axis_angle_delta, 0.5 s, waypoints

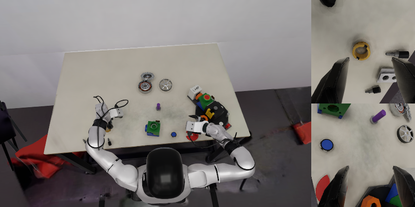R 291 -167 145, 56 58 -60, 81 -21 55, 60. L 326 269 97, 0 0 -100, -95 -32 0, 53. Camera -100 35 1049, 49 -3 -87, -5 -100 0

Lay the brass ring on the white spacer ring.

right position: 0.0 0.0 0.0; rotation: 0.96 -0.27 -0.04 0.5; gripper: 6.0
left position: 0.3 2.6 -1.4; rotation: -0.39 -0.10 0.91 0.4; gripper: 5.4
